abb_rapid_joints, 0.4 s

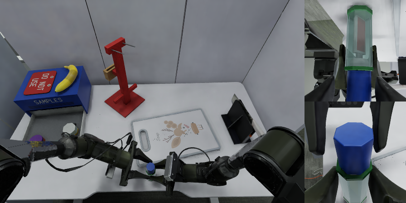R joints 38 110 -20 -45 -61 4, 173 1 62, 15 90 -42, 99 -17 -1, 33. L joints -25 97 -35 -86 55 -37, 173 18 103, -15 -84 -52, 99 -17 -1, 47. Camera -11 -10 699, 63 2 -78, 1 -100 -2
T_ROB_R: MoveAbsJ [37.8,110.4,-20.0,-45.3,-61.1,3.9], vmax, fine, tool0;
T_ROB_R: g_MoveTo 32.9;
T_ROB_L: MoveAbsJ [-25.4,97.2,-34.6,-85.7,55.3,-37.0], vmax, fine, tool0;
T_ROB_L: g_MoveTo 47.1;

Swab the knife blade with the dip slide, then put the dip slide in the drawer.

T_ROB_R: MoveAbsJ [37.9,110.4,-20.0,-45.3,-61.1,3.9], vmax, fine, tool0;
T_ROB_R: g_MoveTo 0.0;
T_ROB_L: MoveAbsJ [-25.7,97.0,-35.4,-85.9,55.1,-37.0], vmax, fine, tool0;
T_ROB_L: g_MoveTo 20.7;
